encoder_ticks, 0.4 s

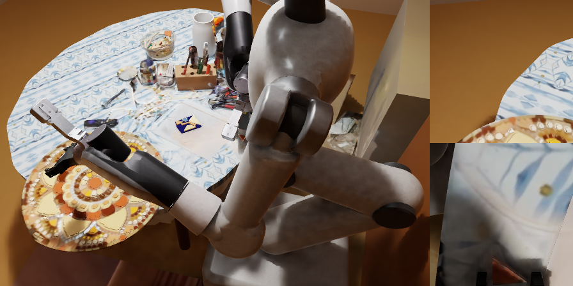R joints 76 39 -132 -132 94 52 -47, 130 -141 14, 2 -1 -100, 98 -17 2, 37. L joints -16 18 7 -103 -27 61 8, 563 227 184, 79 -11 -60, -14 -99 -1, 69. Camera 15 655 924, 17 -62 -77, -97 -26 0
2914,2497,547,542,3123,2638,1517,37,1868,2258,2130,878,1737,2747,2139,69

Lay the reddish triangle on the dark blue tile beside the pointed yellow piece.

2910,2500,547,542,3122,2634,1508,18,1868,2258,2130,878,1737,2747,2139,69
